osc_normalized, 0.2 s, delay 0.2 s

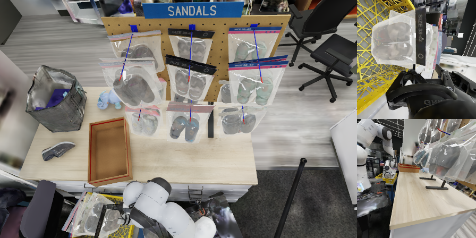R 379 463 -55, 35 83 -44, 13 42 90, 67. Camera 10 -1 1447, 48 -12 -87, -35 -94 -6

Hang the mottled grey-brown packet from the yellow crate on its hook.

[0.004, -0.001, 0.002, 0.002, 0.002, -0.003, -0.55]
